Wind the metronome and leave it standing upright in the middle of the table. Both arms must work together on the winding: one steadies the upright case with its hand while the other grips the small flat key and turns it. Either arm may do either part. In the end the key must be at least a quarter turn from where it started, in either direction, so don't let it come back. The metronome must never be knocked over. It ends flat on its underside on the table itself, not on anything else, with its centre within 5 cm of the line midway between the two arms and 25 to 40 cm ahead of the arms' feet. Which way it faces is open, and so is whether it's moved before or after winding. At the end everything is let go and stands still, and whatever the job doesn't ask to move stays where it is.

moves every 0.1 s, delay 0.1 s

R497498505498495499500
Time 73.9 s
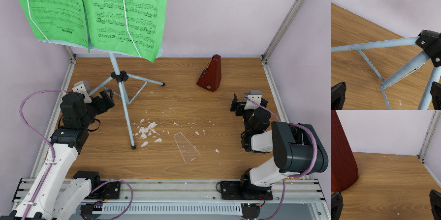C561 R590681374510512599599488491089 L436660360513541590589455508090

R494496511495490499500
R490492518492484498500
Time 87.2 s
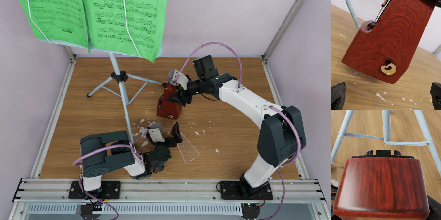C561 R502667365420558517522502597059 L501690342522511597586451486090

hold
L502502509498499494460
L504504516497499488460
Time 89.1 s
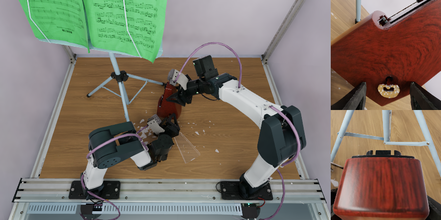C561 R502667365420558517522502597059 L505693353523511597561421495046

hold
hold
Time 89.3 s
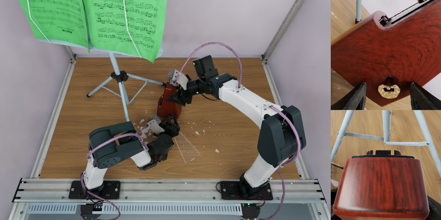C561 R502667365420558517522502597059 L505693353523511597561421495046

hold
L500500500500500500495
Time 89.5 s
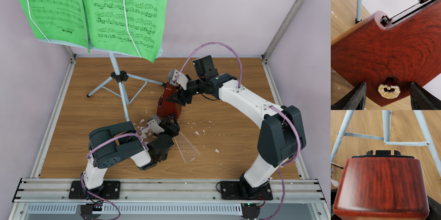C561 R502667365420558517522502597059 L505693353523511597560420495046

L500499500500500500495
L500499500500500500490
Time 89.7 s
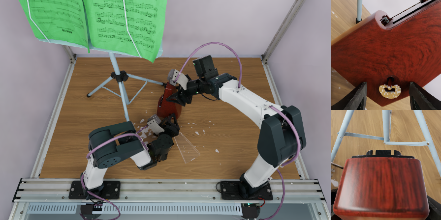C561 R502667365420558517522502597059 L505693353523512597560421495043

L500499500500500500490
L500499500500500500490
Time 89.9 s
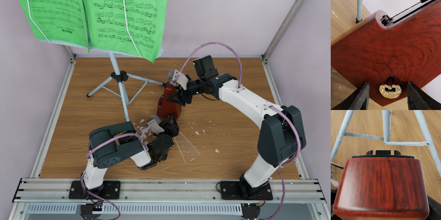C561 R502667365420558517522502597059 L505693353523512597561421495037

L500498500501500500490
L500498500501500500490
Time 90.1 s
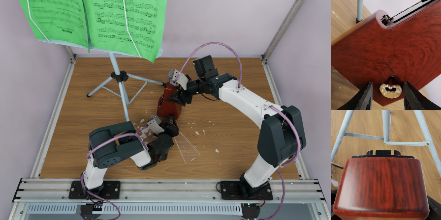C561 R502667365420558517522502597059 L505694353523512597561421496030

L500498500501500500490
L499499500500500500490
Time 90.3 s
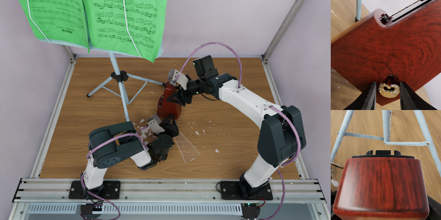C561 R502667365420558517522502597059 L505693353524512596560420495024

L499500500500500500490
L499500499500500500495
